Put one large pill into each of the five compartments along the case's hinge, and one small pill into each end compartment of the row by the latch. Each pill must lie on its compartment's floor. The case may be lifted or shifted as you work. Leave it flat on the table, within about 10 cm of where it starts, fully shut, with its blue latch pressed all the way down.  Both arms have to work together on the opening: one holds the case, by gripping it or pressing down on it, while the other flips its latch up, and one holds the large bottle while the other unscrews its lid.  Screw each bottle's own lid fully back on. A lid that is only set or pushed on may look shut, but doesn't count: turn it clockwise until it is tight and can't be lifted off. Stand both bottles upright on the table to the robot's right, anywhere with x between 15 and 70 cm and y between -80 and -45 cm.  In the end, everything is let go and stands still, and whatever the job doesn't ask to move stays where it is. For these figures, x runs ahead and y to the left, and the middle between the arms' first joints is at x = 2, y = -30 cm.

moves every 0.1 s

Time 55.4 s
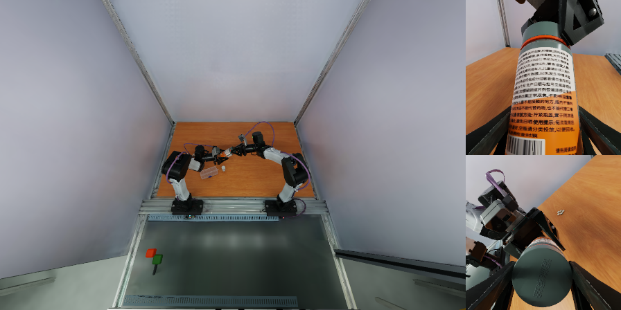C560 R494698372405530508526563573050 L486709372597512522522496403053

R500501498474520493490 L502497499
R501501497474520493490 L502497498
R501501496474520493490 L503497497
R501502496473520493490 L502497497
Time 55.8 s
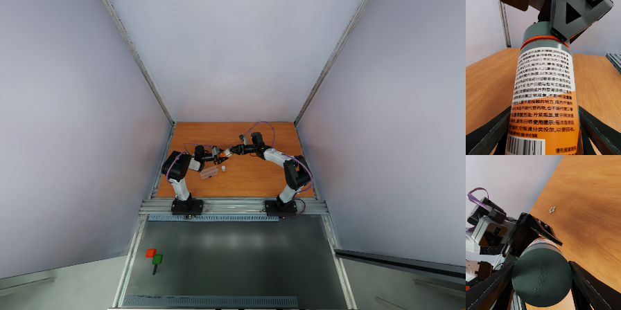C560 R493698373409538517541575552050 L486708372597511522522497403053

R501502496473519493490 L502498497
R502502496472519493490 L502498498
R502501496472519493490 L502498498
R502502496472520493490 L502498498
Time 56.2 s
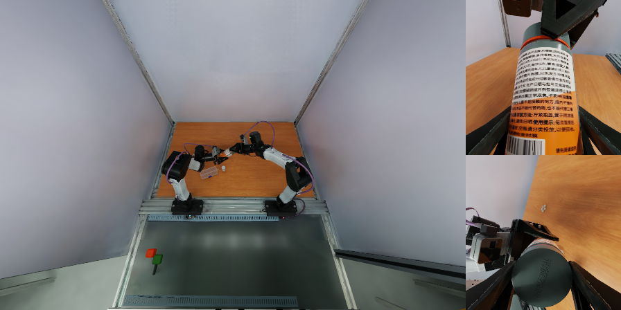C560 R493698373414547521551582526050 L486709372597511522522496403053

R502501496472520493490 L502497498
R502501496472520493490 L502497498
R502502495472520493490 L502497498
R502502496473520493490 L502498498
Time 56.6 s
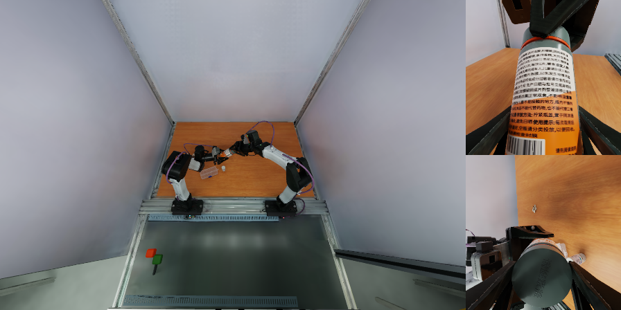C560 R493698373421557522558582497050 L486708372597511521521497402053

R502502497473520494490 L502498499
R502503498473520494490 L502498499
R501504498472520494490
R502504497472521494490
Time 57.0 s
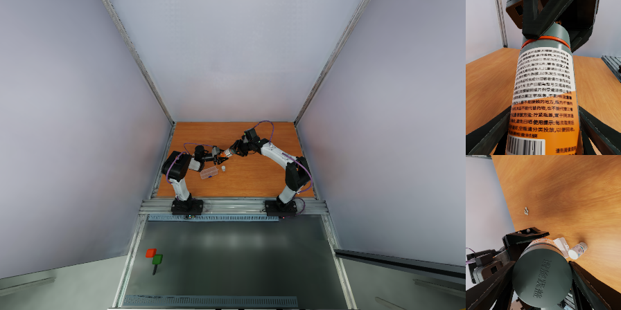C560 R493697372427566520561575474050 L486708371598511519520492402053

R500500500500500500490 L501500501503499501490
R500500500500500500490 L501499503507498501490
L501498504510497502490
L501498503508498501490
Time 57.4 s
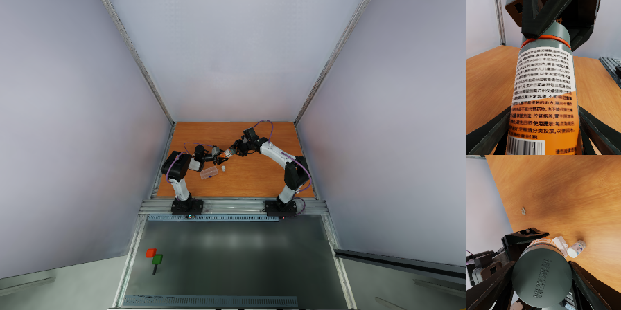C560 R493698372428567520562574472050 L486708371598511518519490402053

L501498503508498501490
L502498503507498501530
L502498503507498501530
L502498503507498501528
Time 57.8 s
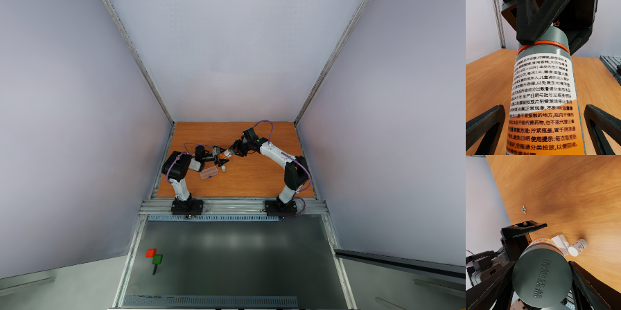C560 R492697372428567518561574472050 L487707370598510518518495402080

R502500502 L498501504503497501500
R504500504 L495503506501496501500
R504500504 L495504506499496501500
R504500504 L495505506499496502500
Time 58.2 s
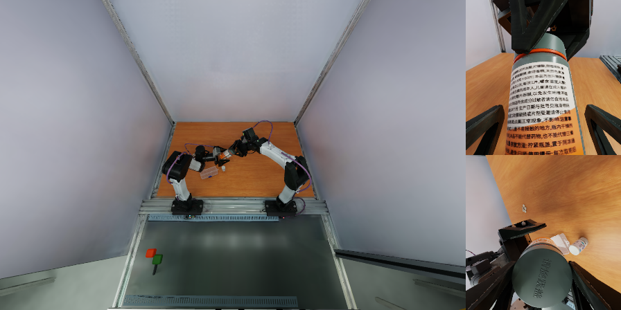C560 R492697371428566518561574471050 L488706370598509518518499402081

R504500504 L495506505498496502500
R504500504 L495506505497496502500
R504500503 L480505502497496502500
R503500503 L465504499497496502500
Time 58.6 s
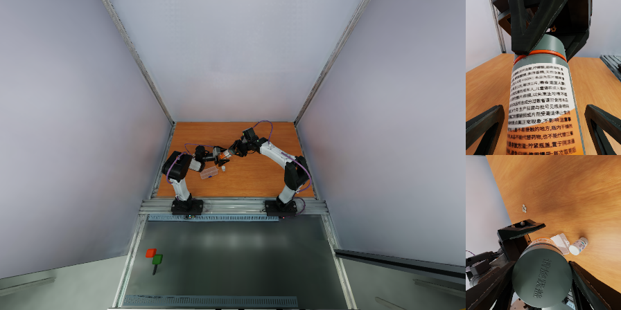C560 R492697371428566518561574471050 L487705370598508518518501402081

R502500502 L453503494497497502500
R502500502 L459508492494498502500
R517497505502501497490 L467513488491498504500
R531493508503501495490 L473516485489498505500
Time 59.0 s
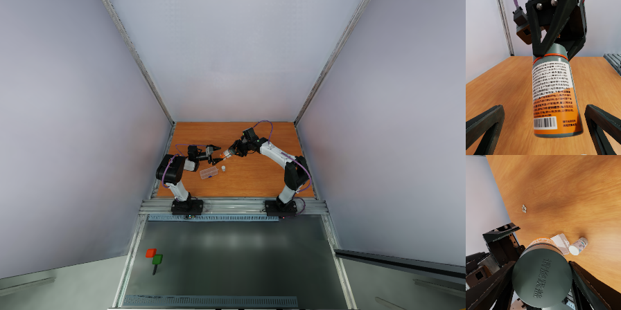C560 R493698372428567518561574471050 L476702371597508521521505402081

R544490510504501493490 L470517484488496507500
R551491509505500490490 L476518487487494510500
R551489506507498488490 L487523487484492512500
R549490504509497486490 L495528487482491514500
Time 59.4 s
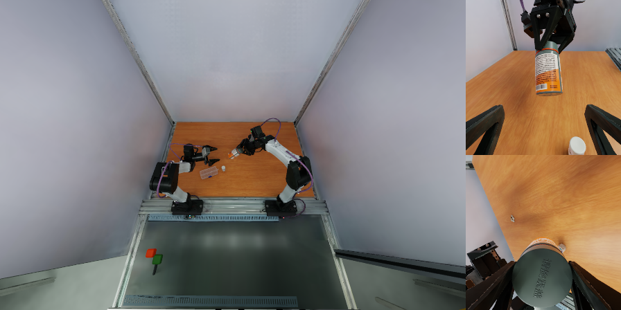C560 R507700375435573520567568469050 L471700368596514526525506403081

R536489503509497488490 L496528491483492512500
R538491504509497487490 L497529493484492514473
R541492505509497486490 L496528495485491516473
R550493508510498484490 L497524496486491519482
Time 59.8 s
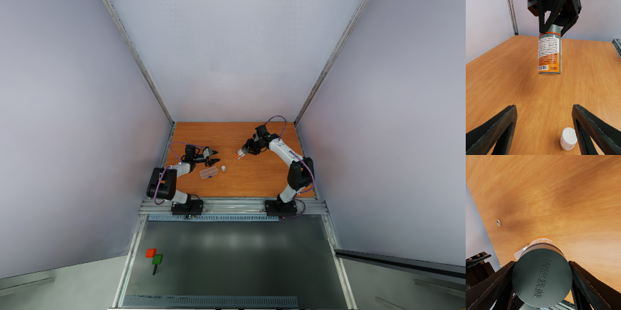C560 R518702376443579522574561473050 L472703366592527529530502405056

R541491507509499487490 L495519496489492515500
R541491506509498486490 L494521496489493517500
R542492506509497485490 L493524495488493518500
R549494507510498483490 L494523494488493520500
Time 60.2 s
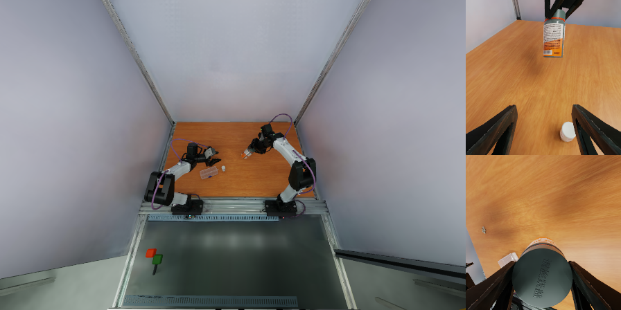C560 R529704379452584525581554476050 L473704366586539532533503406055

R541492507509499486490 L494520494490495516500
R541492505509498486490 L492520493490495517500
R542494504508498485490 L491522493490495519500
R550498504507498483490 L493520493491496521500
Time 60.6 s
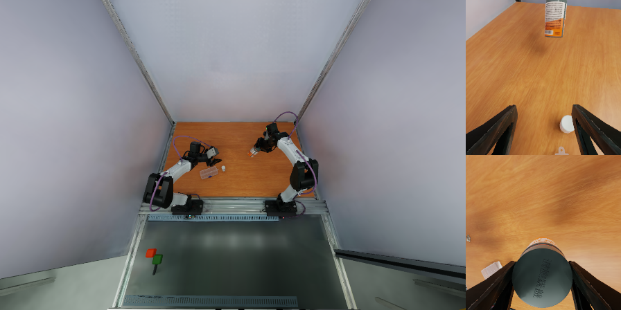C560 R540704382461587531586546480050 L474705366580551532535505406055

R543498503506499485490 L492518492492497517500
R543500501505498485490 L490518492493497518500
R543501500505498484490 L489519492492497520500
R550502501506498482490 L490517492493498522500
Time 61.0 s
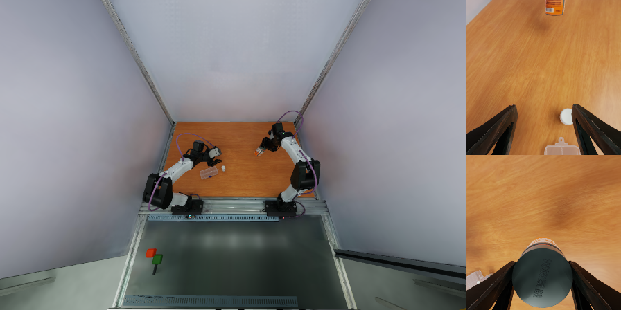C560 R551706384471589535591537482050 L475705365572562532534509406055

R543500500505499485490 L491515492494498518500
R543499502506499484490 L488520491493498519500
R543498505507498484490 L487523490492498520500
R550499507508498482490 L489520491493499522500
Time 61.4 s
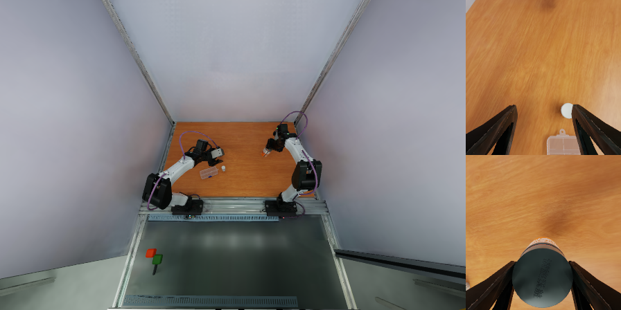C560 R563709385481591537595527482050 L475705364563570532531515406055

R542497506508499485490 L489519493493499518500
R542496507508498484490 L487521492493499519500
R543496508508498483490 L485523491493500521500
R550496510509498481490 L487521491493501523500
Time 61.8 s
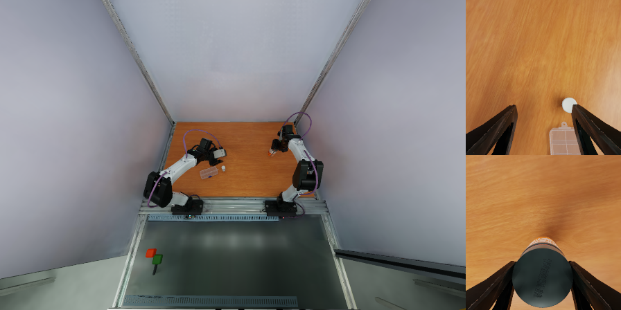C560 R574711386491591541597516484050 L476706364554578532527519406055

R542495508508499484490 L488519491494501519500
R536503506505499486490 L486519491494501523500
R530510506502498488490 L484521490495502527500
R524517504499499490490 L486520491496504531500
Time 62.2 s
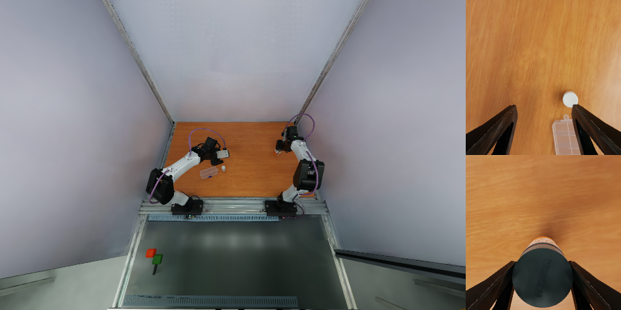C560 R582713388499590544599508485050 L477706364544584531522523405055

R519522503495499493490 L485520489496505533500
R512523501494499495490 L480520489497505534500
R508520499494499496490 L478519489497506535500
R508513500496500496490 L477518489498507535500
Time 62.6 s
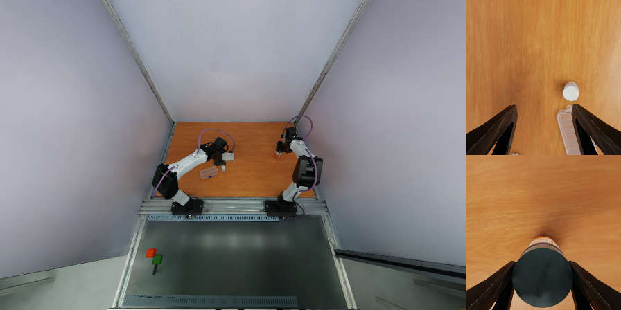C560 R585719388501592539599505486050 L480707363527591531507530405055

R509510500497500496490 L477517490498508536500
R509508500498501496490 L476516490499508536500
R508506500498501496490 L475515491499509536500
R508503500499501496490 L475513492500509536500
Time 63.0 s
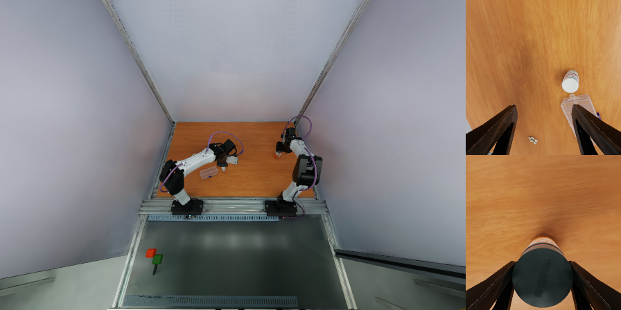C560 R585721388501592538599505486050 L481709361505594533487533407055

R508503499498501496490 L474512492501510536500
R508503499499500496490 L474510493501510536500
R508503499499500496490 L474509493502511536500
R508503499499500496490 L474507495502511536500
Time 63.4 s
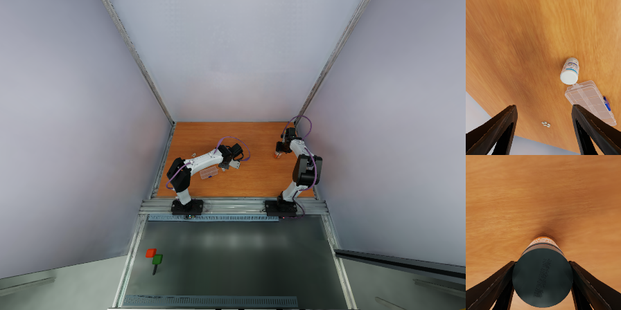C560 R585721389501592538599505486050 L482710360487592538469533411055

R508503499498501496490 L474506495503512536500
R508503498498501496490 L474504497501508530500
R507503498498501497490 L473503498500504523500
R506503498498500497490 L473509500498501520500
